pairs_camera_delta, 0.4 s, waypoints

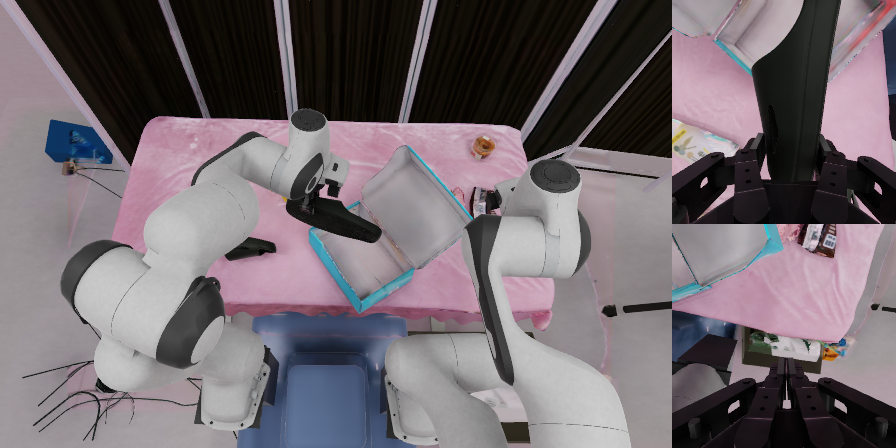R 382 61 913, 16 41 90, 96 -27 -5, 1. L -63 -60 1105, -3 45 89, -26 86 -44, 43. Camera 1199, 1 -46 -89

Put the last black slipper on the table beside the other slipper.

R: position x=+0 y=+0 z=+0 grip=-1 | L: position x=-175 y=-34 z=+39 rotation rx=-1.0 ry=-1.4 rz=-5.7 grip=-40
